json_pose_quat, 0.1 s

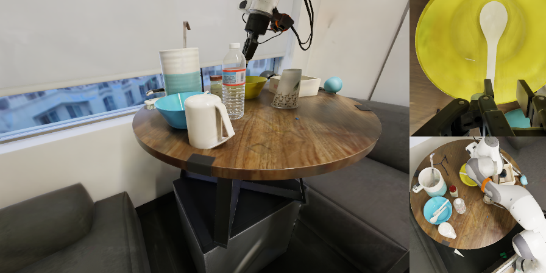R 681 -22 117, 18 23 -96, -79 62 0, 31. Camera 205 489 191, 74 -48 -48, -57 -82 -7
{"arm": {"position": [0.681, -0.022, 0.117], "rotation": [0.134, -0.432, 0.890, 0.066], "gripper": 0.031}}

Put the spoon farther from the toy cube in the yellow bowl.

{"arm": {"position": [0.674, -0.028, 0.152], "rotation": [0.030, -0.424, 0.905, 0.014], "gripper": 0.072}}
